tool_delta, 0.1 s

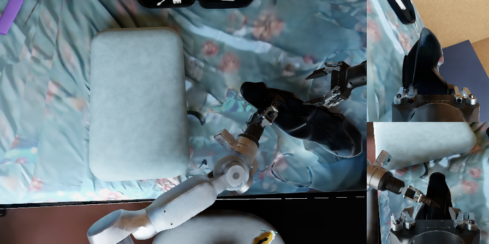R 330 757 297, -50 86 8, 20 2 98, 71. L 284 910 325, 53 25 81, 41 -91 2, 52. Camera 1092, 0 96 27, 100 0 0

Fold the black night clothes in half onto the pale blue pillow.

R489489487498506502501 L519514492500500505461
